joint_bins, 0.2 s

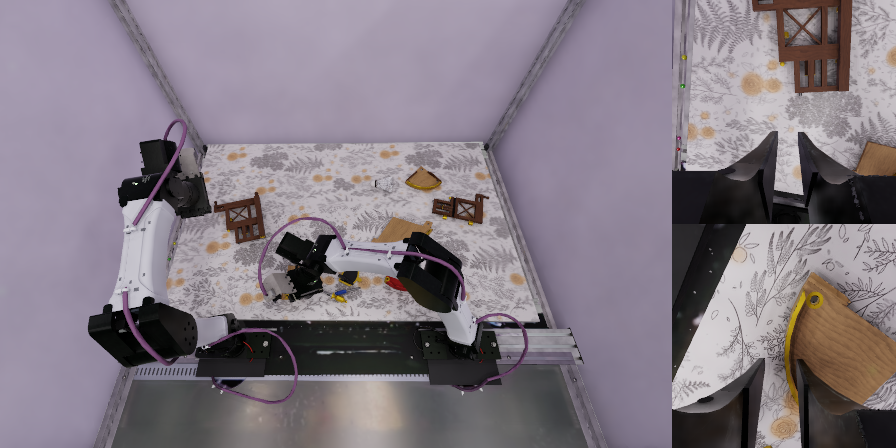R joints 66 120 87 -38 -24 -50, 139 121 29, -24 43 -87, 86 51 1, 26. L joints 12 75 79 -59 0 0, 298 369 231, 56 12 -82, 21 -98 0, 17. Camera -121 10 858, 51 2 -86, 1 -100 -2

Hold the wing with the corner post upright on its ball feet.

122 128 139 113 130 125 208 122 127 118 147 123 121 97
